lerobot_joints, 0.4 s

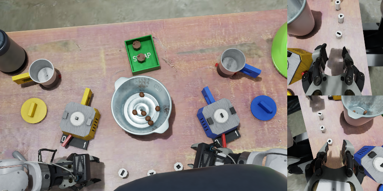R joints -87 -23 39 -115 -60 -16 7, 220 -115 97, 24 75 -62, 93 -35 -7, 44. L joints 33 -28 25 -94 69 -14 25, 210 165 63, 4 -81 -59, -100 -1 -5, 45. Camera 194 27 1082, 22 -2 -98, -9 -100 0
{"right_j1.pos": -86.7, "right_j2.pos": -22.7, "right_j3.pos": 39.0, "right_j4.pos": -115.0, "right_j5.pos": -59.6, "right_j6.pos": -16.1, "right_j7.pos": 6.8, "right_grip.pos": 36, "left_j1.pos": 32.5, "left_j2.pos": -28.4, "left_j3.pos": 25.1, "left_j4.pos": -93.9, "left_j5.pos": 68.6, "left_j6.pos": -13.5, "left_j7.pos": 25.4, "left_grip.pos": 37}

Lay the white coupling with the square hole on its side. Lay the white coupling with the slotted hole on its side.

{"right_j1.pos": -87.4, "right_j2.pos": -25.9, "right_j3.pos": 36.6, "right_j4.pos": -108.4, "right_j5.pos": -67.9, "right_j6.pos": -18.8, "right_j7.pos": -3.2, "right_grip.pos": 37, "left_j1.pos": 39.1, "left_j2.pos": -29.8, "left_j3.pos": 21.2, "left_j4.pos": -95.8, "left_j5.pos": 65.0, "left_j6.pos": -9.3, "left_j7.pos": 23.8, "left_grip.pos": 38}
